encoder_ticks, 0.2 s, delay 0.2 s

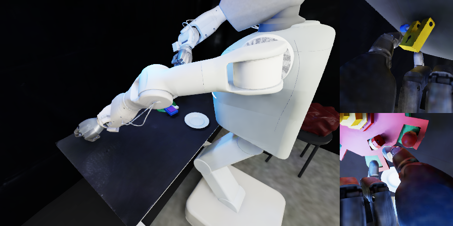R joints 131 -19 -56 88 -137 -55 27, 441 -30 226, 41 30 -86, 57 -82 -1, 18, tips -45 -80 199, -42 -106 198, -26 -75 100, -5 -78 93, 13 -85 83. L joints 82 -30 -51 36 4 -44 -24, 618 498 47, 61 5 -79, -8 100 1, 33, tips -45 75 197, -44 116 197, -25 77 99, -4 79 94, 15 84 84. Camera -80 660 622, 51 -60 -62, -77 -64 0
3538,1828,1415,3051,486,1427,2350,18,-45,-80,199,-42,-106,198,-26,-75,100,-5,-78,93,13,-85,83,2986,1705,1466,2454,2090,1548,1779,33,-45,75,197,-44,116,197,-25,77,99,-4,79,94,15,84,84

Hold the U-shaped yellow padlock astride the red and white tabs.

3538,1828,1415,3051,486,1427,2350,20,-44,-81,199,-42,-105,198,-26,-76,100,-5,-78,93,13,-85,83,2978,1732,1418,2419,2156,1564,1797,34,-45,75,197,-44,115,197,-25,77,99,-4,79,94,15,84,84
